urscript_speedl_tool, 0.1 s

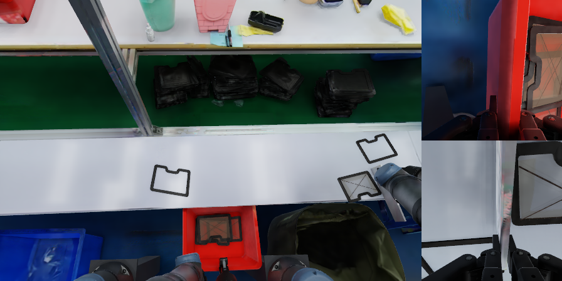R 732 888 250, -8 91 42, -98 -1 -18, 9. L 88 1025 -94, -3 91 42, -7 -42 90, 15. Camera 941, 4 92 38, 100 -4 0

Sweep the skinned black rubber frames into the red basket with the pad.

speedl(in_tool([-0.007, 0.027, 0.005, 0.06, -0.01, 0.11]), a=5) # right
rq_move(255) # right
speedl(in_tool([0.000, 0.000, 0.000, 0.00, 0.00, 0.00]), a=5) # left
rq_move(255) # left
